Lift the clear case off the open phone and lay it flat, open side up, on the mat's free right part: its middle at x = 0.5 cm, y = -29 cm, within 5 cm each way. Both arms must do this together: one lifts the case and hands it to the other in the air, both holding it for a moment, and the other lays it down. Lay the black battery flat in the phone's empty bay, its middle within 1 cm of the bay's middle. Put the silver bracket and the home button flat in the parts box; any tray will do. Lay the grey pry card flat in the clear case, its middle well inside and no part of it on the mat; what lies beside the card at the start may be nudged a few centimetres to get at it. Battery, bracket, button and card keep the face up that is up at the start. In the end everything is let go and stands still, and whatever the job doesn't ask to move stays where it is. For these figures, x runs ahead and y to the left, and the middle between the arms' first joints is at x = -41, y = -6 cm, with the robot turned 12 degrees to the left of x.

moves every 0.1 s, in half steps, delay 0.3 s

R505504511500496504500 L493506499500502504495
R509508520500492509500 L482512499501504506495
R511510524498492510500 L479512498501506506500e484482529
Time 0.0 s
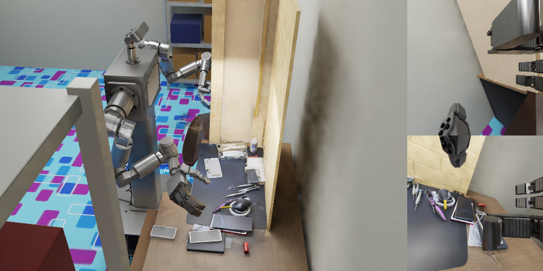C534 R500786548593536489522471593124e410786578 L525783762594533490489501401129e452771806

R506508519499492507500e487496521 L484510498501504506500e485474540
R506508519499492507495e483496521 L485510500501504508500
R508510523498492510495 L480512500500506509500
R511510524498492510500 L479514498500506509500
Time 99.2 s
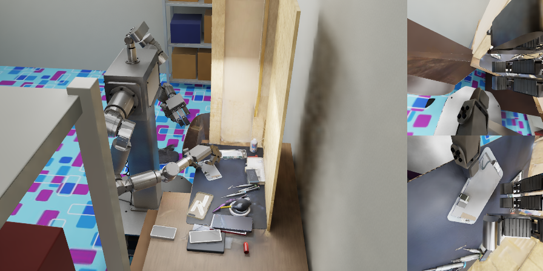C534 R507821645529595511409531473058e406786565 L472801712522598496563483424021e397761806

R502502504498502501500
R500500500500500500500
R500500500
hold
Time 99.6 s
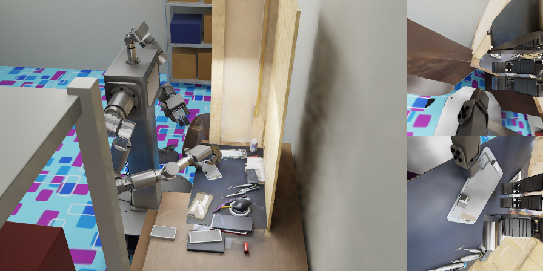C534 R508822645529595511408531475058e406786566 L472801712522598496563483424021e397761806

hold
hold
hold
R494490496499500503500
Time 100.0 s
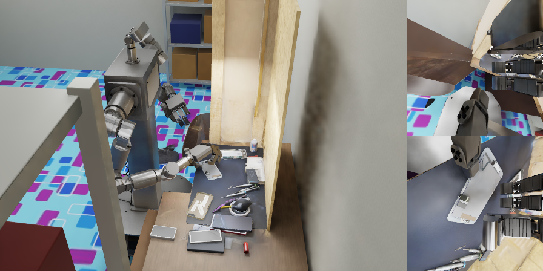C534 R508822645529595510408531475057e406786566 L472801712522598496563483424021e397761806

R490478491499498503500
R484484488498492505505
R480492485500486509505
R478494481500486509500
R488496488500492504500
R489500490498490505506
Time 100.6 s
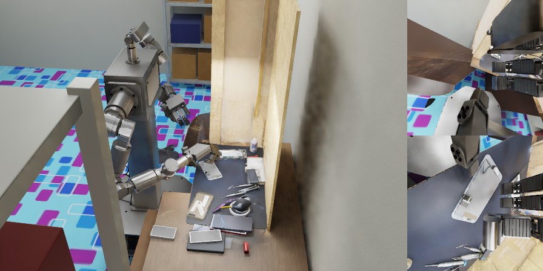C534 R505819644525596511408527471060e410785557 L472801712522598496563483424021e397761806

R481500487500486509506
R478500481498484510500
R483498486500486509500
R483498486500486509505
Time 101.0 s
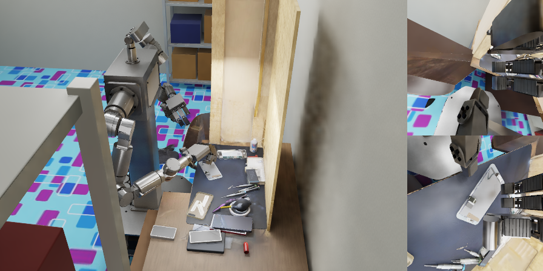C534 R502818642519597513410523464064e416783546 L472801712522598496563483424021e397761806

R479500483500484509505
R478500481500484509500
R484498488499488507500
R485498487499488507506
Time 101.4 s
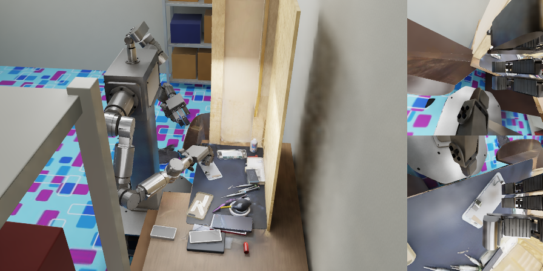C534 R497818638510598514413515453068e425777534 L472801712522598496563483424021e397761806

R480500485500486511506
R480500485500486509500
R483500486499486507500
R485498487499488507506
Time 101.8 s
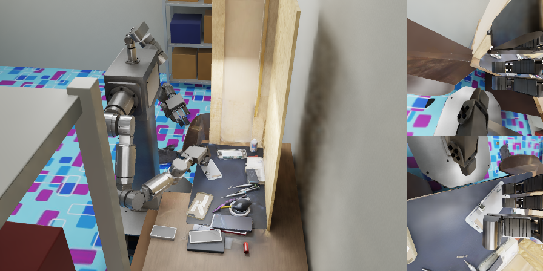C534 R493817635502599515418510444072e431772527 L472801712522598496563483424021e397761806

R486498489499490507505
R489500490501490506500
R490500491501490506500e503496497
R490498491501492506500
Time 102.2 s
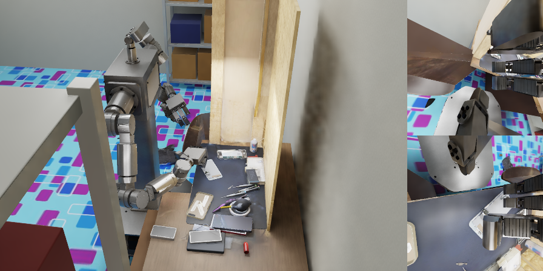C534 R489817633494599515424505436076e436767523 L472801712522598496563483424021e397761806

R492500493499492503500
R494500496499494503500
R497500493501490506500
R499502492500486509500
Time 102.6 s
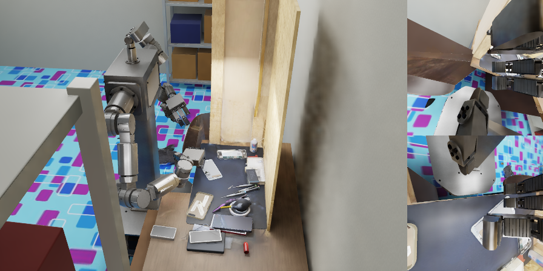C534 R486817631488598514428502430076e438766522 L472801712522598496563483424021e397761806

R501500493500486509500
R501500493501488508500e508506514
R500500496500494504500e495512513
R503502497499494503500
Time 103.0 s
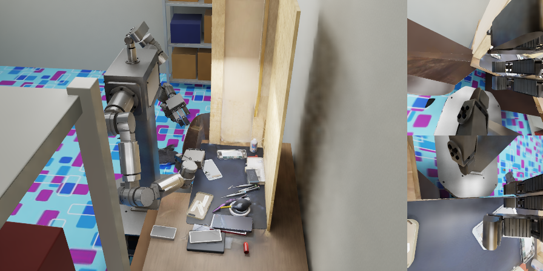C534 R485818629482598512434497425076e441764522 L472801712522598496563483424021e397761806

R503502497500492504500
R504500498500492504500
R504500498500494504500
R505500498500494504500
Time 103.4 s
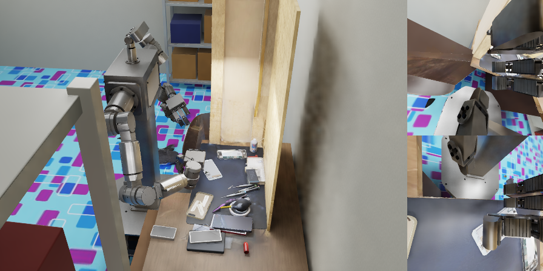C534 R485818628477597511440495420076e443764524 L472801712522598496563483424021e397761806

R505500498502494504500e506508517
R504500498502494504500e504510518
R504502498500494504500
hold
